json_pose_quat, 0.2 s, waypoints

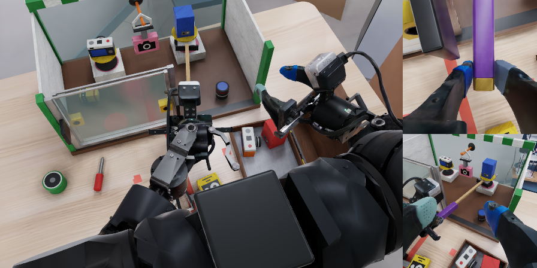R 268 -175 280, 90 39 -21, 40 -92 -1, 54. L 342 -47 78, 59 -16 -79, -29 -96 -2, 20. Camera -51 66 787, 45 -16 -88, -34 -94 0
{"right": {"position": [0.268, -0.175, 0.280], "rotation": [0.130, -0.762, -0.156, -0.614], "gripper": 0.054}, "left": {"position": [0.342, -0.047, 0.078], "rotation": [0.036, 0.936, -0.142, 0.319], "gripper": 0.020}}

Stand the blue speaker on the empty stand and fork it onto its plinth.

{"right": {"rotation": [0.130, -0.762, -0.156, -0.615]}, "left": {"position": [0.340, -0.049, 0.070], "rotation": [0.041, 0.937, -0.145, 0.314], "gripper": 0.007}}
